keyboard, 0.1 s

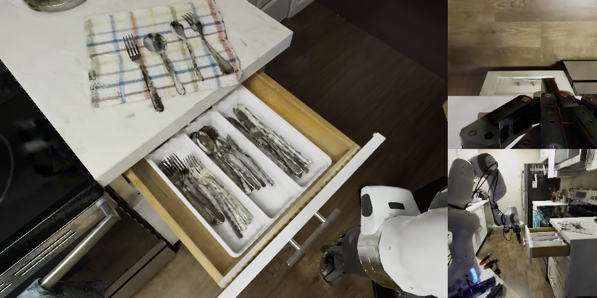R 199 571 73, -12 99 12, -73 0 -68, 0. Camera 429, 0 89 45, 100 0 0

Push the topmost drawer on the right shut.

> a4 w5
